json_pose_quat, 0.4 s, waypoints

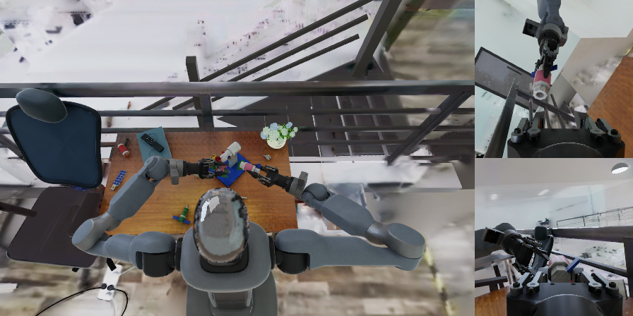R 378 -101 294, 46 89 -6, 87 -46 -17, 34. L 391 5 267, 9 -97 -24, -51 17 -84, 44. Camera -157 -35 1370, 48 -1 -88, -2 -100 0
{"right": {"position": [0.378, -0.101, 0.294], "rotation": [0.405, -0.652, -0.323, -0.554], "gripper": 0.034}, "left": {"position": [0.391, 0.005, 0.267], "rotation": [0.131, 0.236, -0.752, 0.601], "gripper": 0.044}}

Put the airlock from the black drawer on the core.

{"right": {"position": [0.376, -0.096, 0.283], "rotation": [0.338, -0.628, -0.382, -0.587], "gripper": 0.000}, "left": {"position": [0.403, 0.050, 0.226], "rotation": [0.133, 0.299, -0.740, 0.588], "gripper": 0.046}}
